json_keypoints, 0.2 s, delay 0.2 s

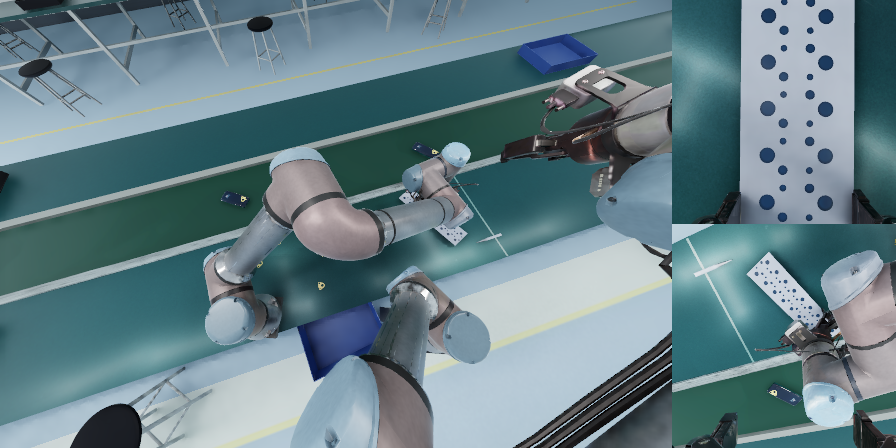R 370 -370 451, 51 -5 -86, 0 100 -6, 88. L 486 -315 23, 0 0 -100, -71 71 0, 81. Camera 61 5 778, 38 5 -92, 6 -100 -3
{"right": {"points": [309.2, -363.4, 554.7, 369.9, -423.4, 454.7, 369.9, -316.0, 448.1]}, "left": {"points": [486.3, -315.2, 142.8, 450.4, -279.5, 22.9, 521.4, -350.9, 22.6]}}

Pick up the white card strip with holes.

{"left": {"points": [502.7, -266.5, 166.3, 472.9, -246.5, 43.8, 532.1, -310.3, 50.0]}}
